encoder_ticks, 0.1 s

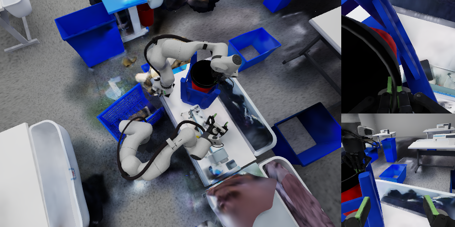R joints -74 70 107 -131 2 161 -59, 554 3 1230, 22 96 -15, 97 -24 -11, 85. L joints 41 -20 -33 -115 -6 90 -54, 433 307 1147, -14 6 -99, 91 -39 -16, 4. Camera 372 -455 2337, -13 29 -95, 91 41 0
1207,2843,3266,563,2076,3876,1375,85,2513,1821,1670,744,1980,3073,1429,4

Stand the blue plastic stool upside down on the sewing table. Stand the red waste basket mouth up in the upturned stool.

1207,2843,3266,563,2076,3876,1373,86,2507,1806,1661,646,1970,3156,1429,0
